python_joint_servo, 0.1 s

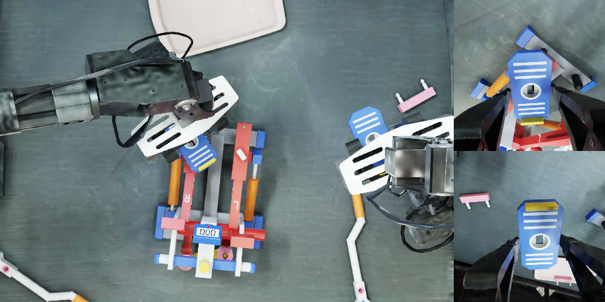R joints -2 -18 31 -9 77 -112, 42 -213 169, 15 -1 -99, -39 92 -7, 45. L joints 13 19 2 -11 72 -109, 45 50 93, -20 2 -98, 55 -82 -12, 46. Camera 3 6 871, 3 -2 -100, 0 -100 2
right.servo_j([-0.038, -0.310, 0.539, -0.153, 1.337, -1.955])
right.gripper.move(0.045)
left.servo_j([0.231, 0.339, 0.032, -0.201, 1.263, -1.894])
left.gripper.move(0.046)

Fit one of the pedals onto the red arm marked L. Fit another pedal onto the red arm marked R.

right.servo_j([-0.002, -0.340, 0.563, -0.163, 1.353, -2.006])
right.gripper.move(0.033)
left.servo_j([0.222, 0.329, 0.034, -0.206, 1.262, -1.897])
left.gripper.move(0.033)
